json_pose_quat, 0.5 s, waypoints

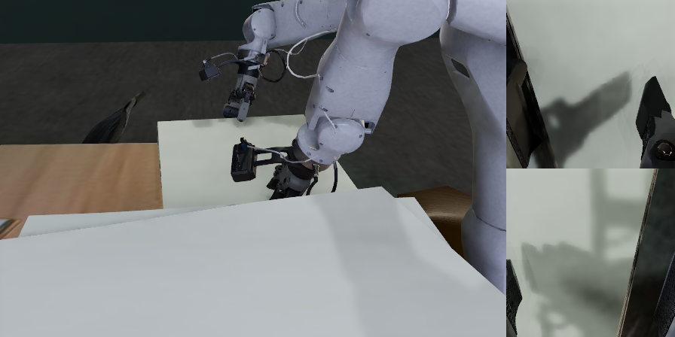R 446 -564 50, 28 39 -88, 22 -91 -34, 85. L 397 -89 51, 39 -44 -81, -9 -89 44, 62. Camera 499 988 579, -6 -92 -39, -100 6 0
{"right": {"position": [0.446, -0.564, 0.050], "rotation": [0.190, -0.965, -0.083, -0.163], "gripper": 0.085}, "left": {"position": [0.397, -0.089, 0.051], "rotation": [0.231, 0.951, 0.001, 0.206], "gripper": 0.062}}

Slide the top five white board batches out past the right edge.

{"left": {"position": [0.395, -0.078, 0.048], "rotation": [0.226, 0.953, 0.001, 0.203], "gripper": 0.060}}
